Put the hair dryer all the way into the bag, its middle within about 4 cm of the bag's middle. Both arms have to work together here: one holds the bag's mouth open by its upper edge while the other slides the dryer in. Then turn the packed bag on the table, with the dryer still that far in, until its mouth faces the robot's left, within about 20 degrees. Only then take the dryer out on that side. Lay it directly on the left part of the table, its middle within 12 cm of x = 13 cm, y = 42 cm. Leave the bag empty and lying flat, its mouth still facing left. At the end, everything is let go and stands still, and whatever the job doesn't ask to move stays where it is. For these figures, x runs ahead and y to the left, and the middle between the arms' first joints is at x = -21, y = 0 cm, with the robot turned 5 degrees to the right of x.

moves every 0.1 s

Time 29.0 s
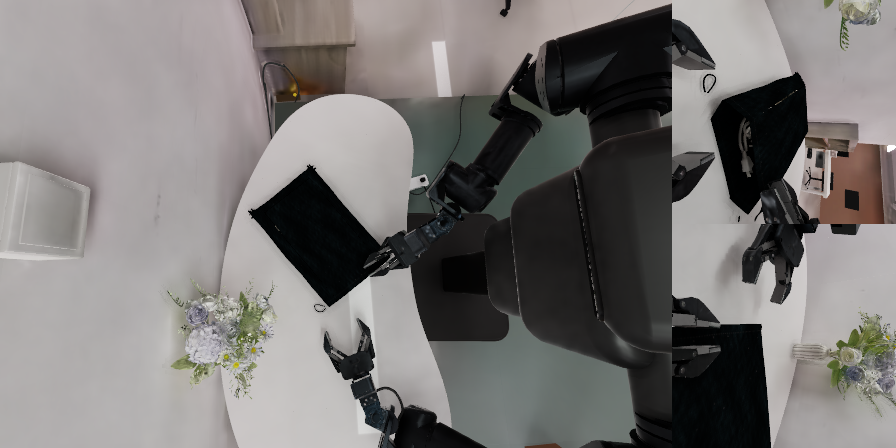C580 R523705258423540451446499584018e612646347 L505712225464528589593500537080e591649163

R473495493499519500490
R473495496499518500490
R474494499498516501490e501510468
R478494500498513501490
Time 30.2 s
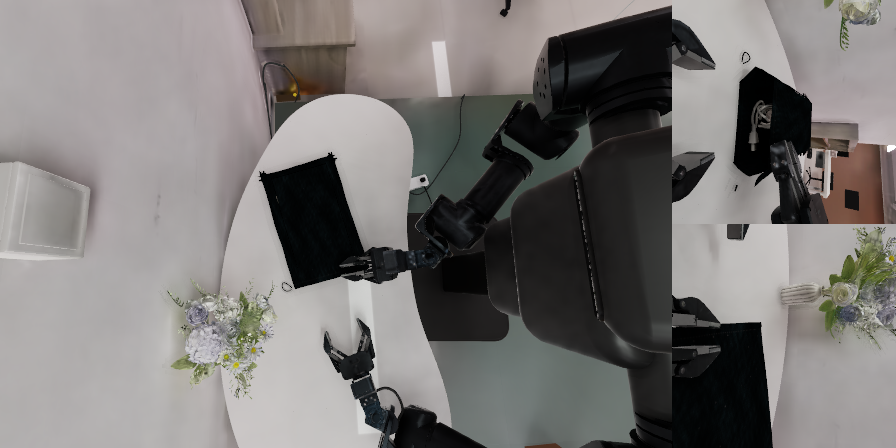C580 R506704257409540487486499599019e610654326 L505712225464528589593500537080e591649163

R494495500e491503503
R495496500e491502505
R496496500
R496496500
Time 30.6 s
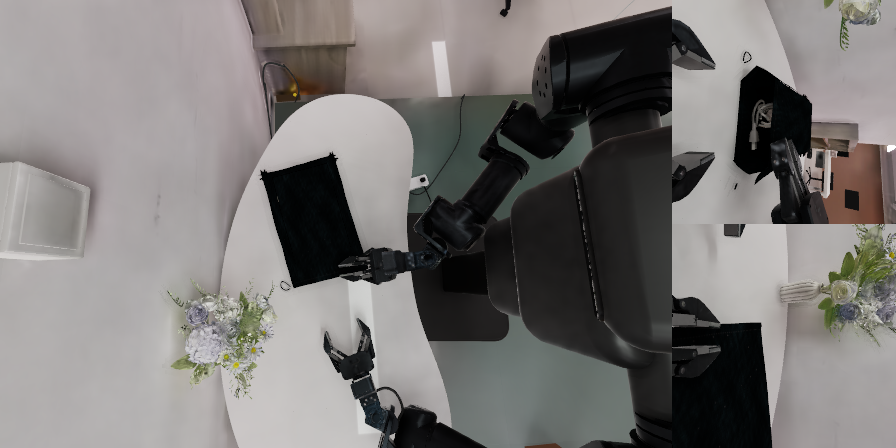C580 R506704257409540488487499599019e608655327 L505712225464528589593500537080e591649163

R496496500
R497496500
R498497500
R499498500
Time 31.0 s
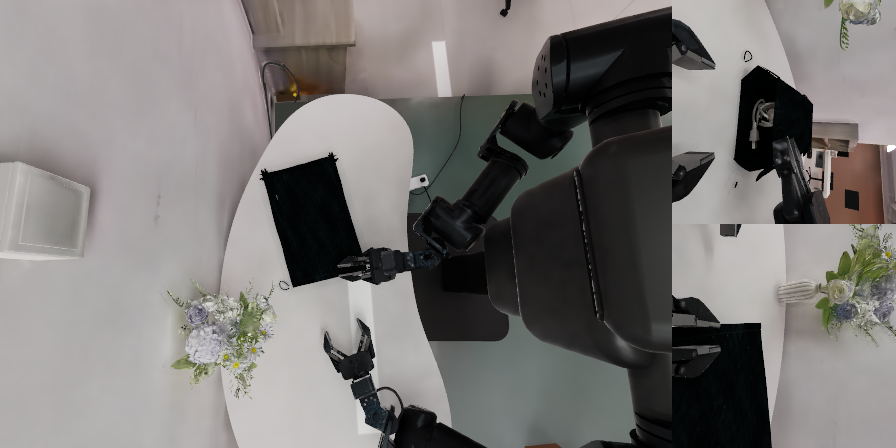C580 R505703257409539488487500599018e608655327 L505712225464528589593500537080e591649163

hold
hold
hold
L495502514501500501500
L489503528501499501500
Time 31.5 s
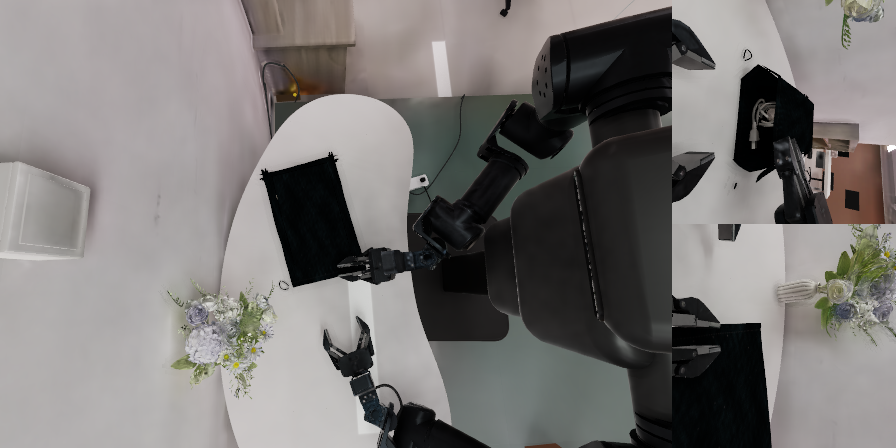C580 R505703257409539488487500599018e607655327 L504713228464528589593500537080e590650164

L489502530
L489501529501499501500
L487502532
L489501529502499500500
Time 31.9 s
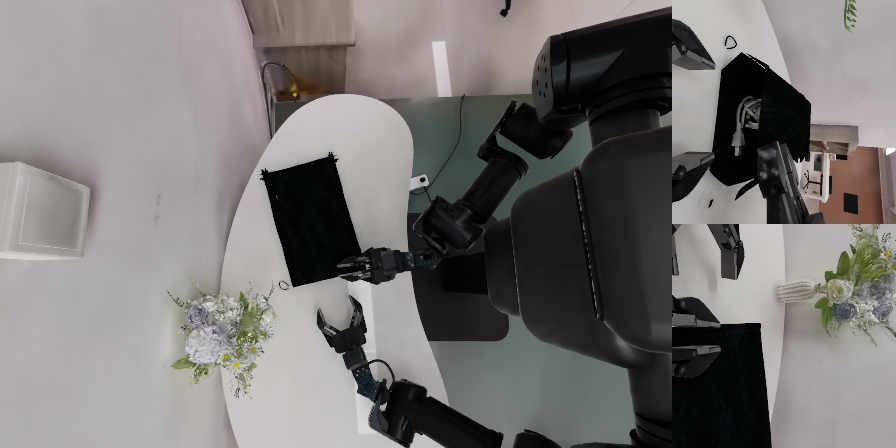C580 R505703257409539488487500599018e607655327 L500714241463526589592500539080e587654172

L488501529
L487504532501498501500
L489501529
L489502529
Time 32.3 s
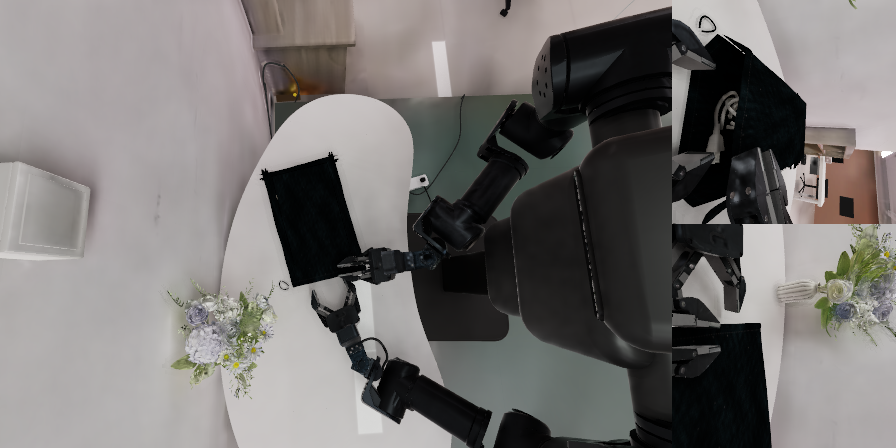C580 R505703257409539488487500599018e607655327 L496716252461525589591500540080e583656179

L486504531
L489502526
L490503522501499500500
L489505520
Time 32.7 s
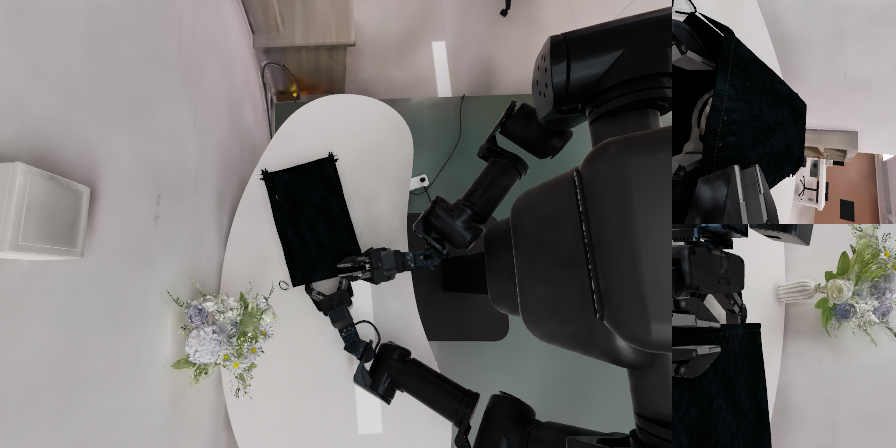C580 R505703257409539488487500599018e607655327 L491718262460525588591500541080e578658186

L492502519e484500508
L492502514e484498504
L494504513
L494503512
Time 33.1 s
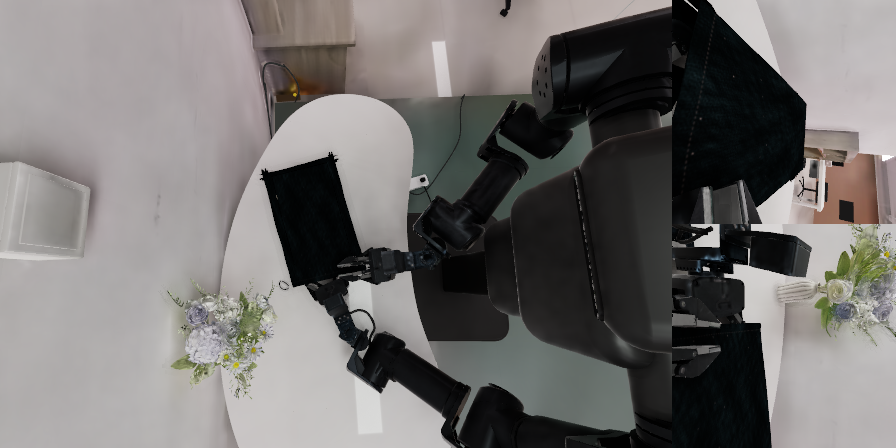C580 R505703257409539488487500599018e607655327 L489719267460525588591499541080e573658189

L495501511
L496502508
L496502507e488498500
L496502506e488497499
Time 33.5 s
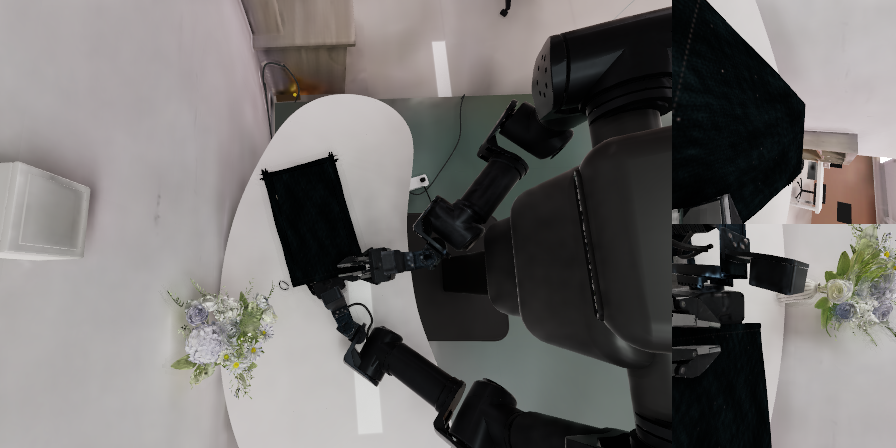C580 R505703257409539488487500599018e607655327 L487720271459524588591499542080e570657191

L498502506
L497501506
L497501505
L498500503500500501460
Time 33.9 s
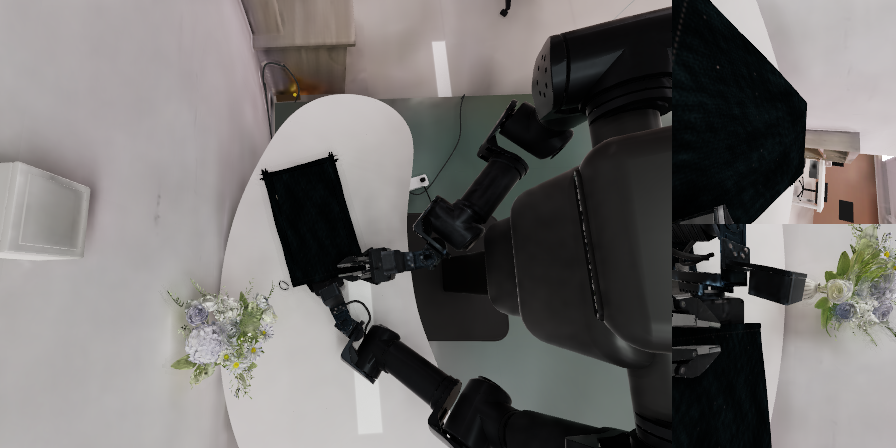C580 R505703257409539488487500599018e607655327 L487721273460524588591500541075e567657193

L499500501500500500460
L499499501500500500460
L499499501500500500460
L499499501500500500460
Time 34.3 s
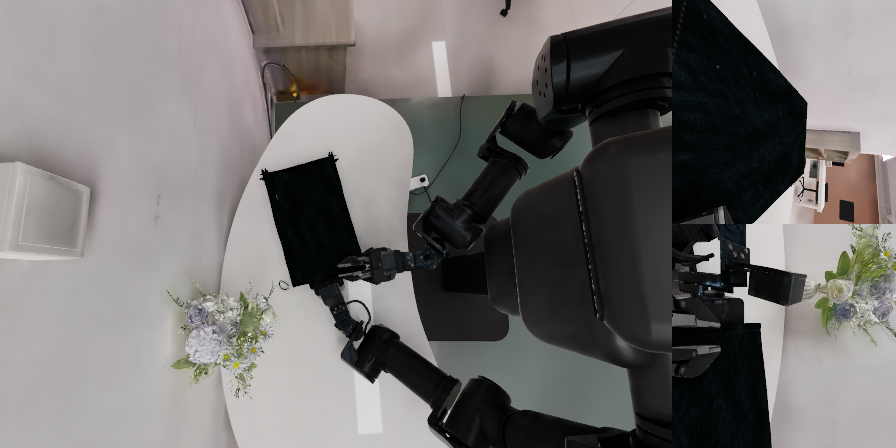C580 R505703257409539488487500599018e607655327 L487721273460525588591500541051e567657193

L499499501500500500460
hold
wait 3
L502498491
L505496481
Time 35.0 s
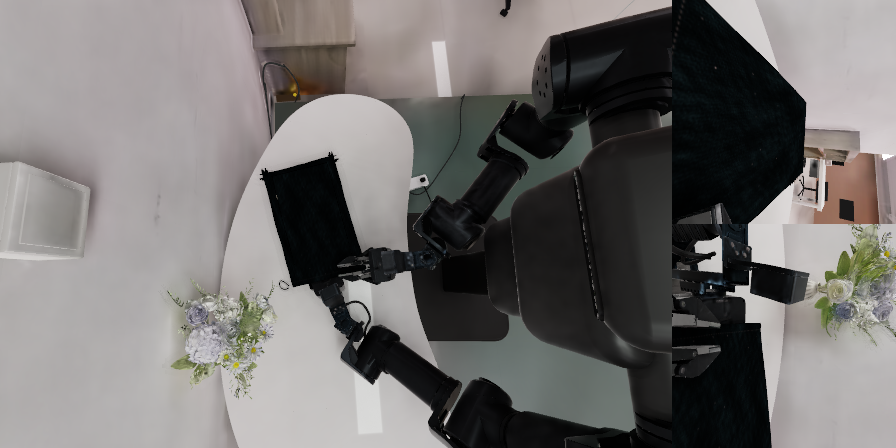C580 R505703257409539488487500599018e607655327 L487720271461524589591500541051e568657191

L510497470499500500490
Re492501507 L514498466498500499490
Re490501509 L510499476
L510500476
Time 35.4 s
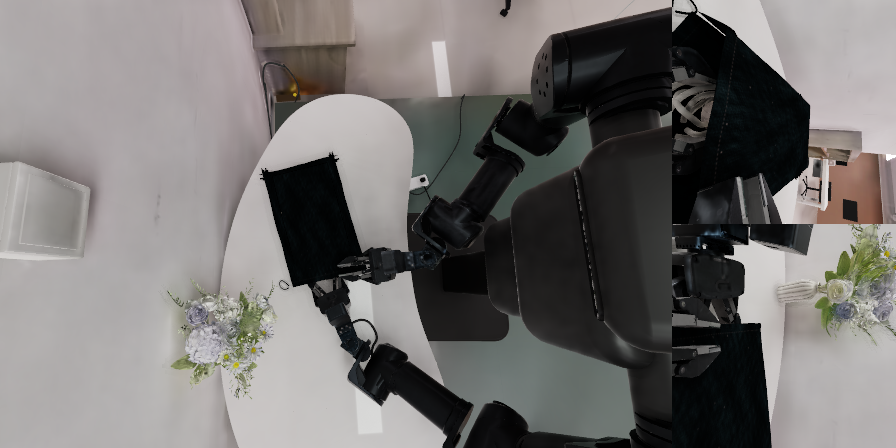C580 R505703257409539488487500599018e605655329 L491719261461526588591500541051e574656181

L513500471499500500490
L512501470
L511501470
Re491501508 L512500467499500499490
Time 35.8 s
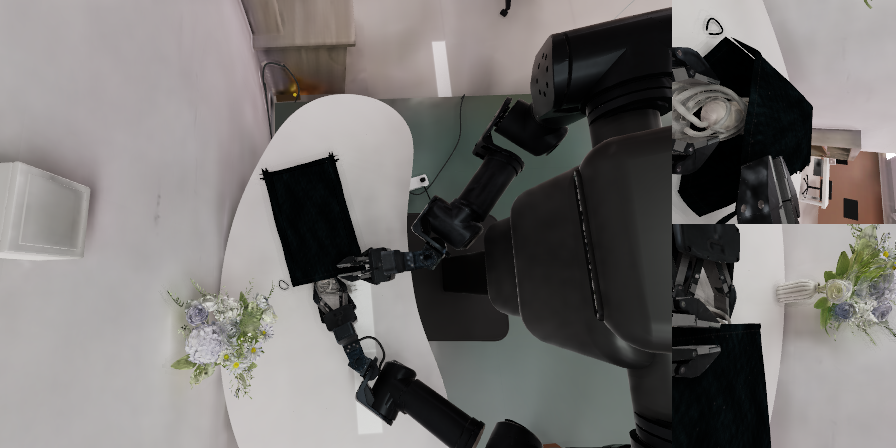C580 R505702257409539489488500599018e605655329 L495718249461527588591500541050e578654174

Re490501508 L511501464
L510501464
L511502464
L510502463
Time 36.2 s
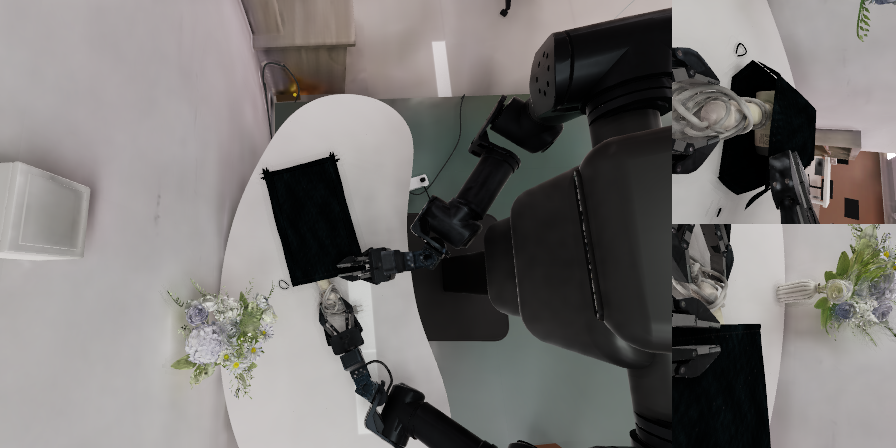C580 R505703257409539488487500599018e603655331 L499718236461527588591500541050e582651166

L510502462
L510502462498499499490
Re493500506 L510502462
Re492500506 L511501463499497500490
